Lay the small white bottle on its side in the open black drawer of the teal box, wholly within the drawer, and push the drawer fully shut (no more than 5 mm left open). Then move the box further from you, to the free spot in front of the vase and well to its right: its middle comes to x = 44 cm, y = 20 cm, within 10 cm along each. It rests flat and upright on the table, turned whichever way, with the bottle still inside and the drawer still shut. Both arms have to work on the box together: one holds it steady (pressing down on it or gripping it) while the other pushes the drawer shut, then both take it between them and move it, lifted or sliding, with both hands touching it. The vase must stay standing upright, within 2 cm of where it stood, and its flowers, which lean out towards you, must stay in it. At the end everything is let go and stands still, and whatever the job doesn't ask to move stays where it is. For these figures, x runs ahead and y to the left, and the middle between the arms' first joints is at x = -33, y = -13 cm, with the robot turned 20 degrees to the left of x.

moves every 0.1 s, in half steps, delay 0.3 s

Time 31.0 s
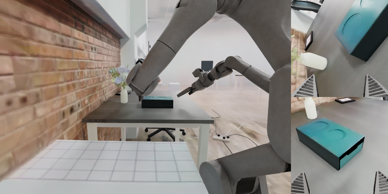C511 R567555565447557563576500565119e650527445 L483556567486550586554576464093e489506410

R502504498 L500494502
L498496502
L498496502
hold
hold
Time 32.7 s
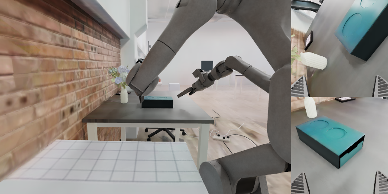C511 R567555564447557563576500565119e650527444 L483556567486550586554576464118e488506410

done
